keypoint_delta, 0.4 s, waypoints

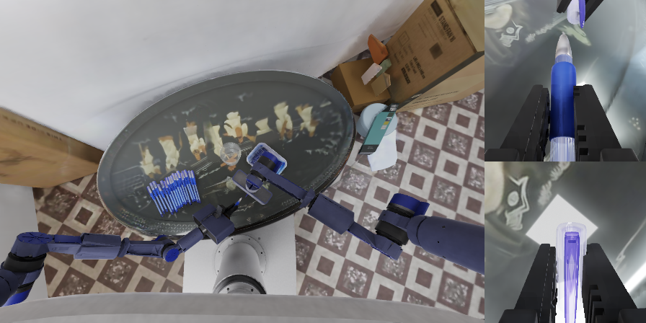R 38 878 78, 0 100 -1, 80 -1 -60, 9. L -31 875 10, 72 44 54, 70 -49 -52, 9. Base. Head 0 76. Camera 932, 0 97 22, 100 0 0

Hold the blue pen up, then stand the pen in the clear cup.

R518508488507500495492501506 L500501498494505504507496494 B500500500
